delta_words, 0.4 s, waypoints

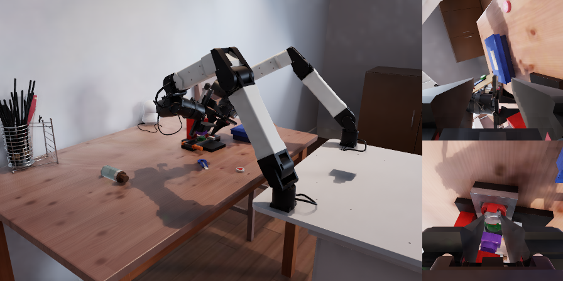R 0 458 1425, -48 83 -28, 72 20 -66, 24. L 23 346 1228, 70 41 59, -41 90 -13, 44. Camera 502, 0 33 94, 100 -1 0

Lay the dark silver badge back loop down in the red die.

R left 1 down 2 away 1 tipnear 4 tipright 4 close 24 L right 0 tipaway 0 open 1
